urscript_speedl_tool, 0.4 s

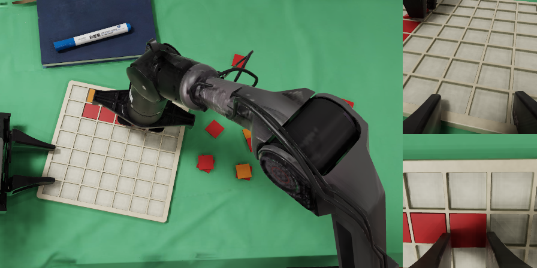R -10 842 295, -10 99 1, 98 10 -19, 24. L -162 849 219, 94 35 7, 8 -1 -100, 50. Camera 865, 11 94 31, 99 -11 0

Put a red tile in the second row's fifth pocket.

speedl(in_tool([0.001, 0.002, 0.002, -0.02, 0.00, -0.01]), a=5) # right
rq_move(167) # right
speedl(in_tool([0.000, 0.000, 0.000, 0.00, 0.00, 0.00]), a=5) # left
rq_move(126) # left
